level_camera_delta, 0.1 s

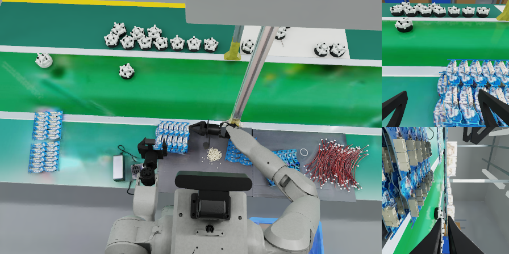R -5 1331 491, -99 6 12, -6 -100 1, 8. L -180 1279 407, 4 39 92, 100 0 -5, 89. Camera 1424, 0 94 35, 100 0 0

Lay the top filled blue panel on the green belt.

R499497499500500501492 L502499500500500500499
